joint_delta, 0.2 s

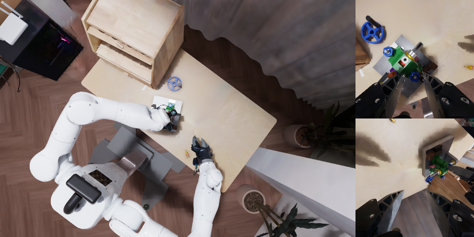R joints 51 -16 -83 -102 -60 -20 -15, 451 -280 165, 51 53 -68, -18 84 52, 52. L joints -17 -87 35 -82 -168 35 44, 436 -62 134, 13 -7 -99, -41 -91 1, 38. Camera 429 -148 1280, 4 3 -100, 58 -81 0

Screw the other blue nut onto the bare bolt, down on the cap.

R500500500500500500500499 L526499465511407400610501
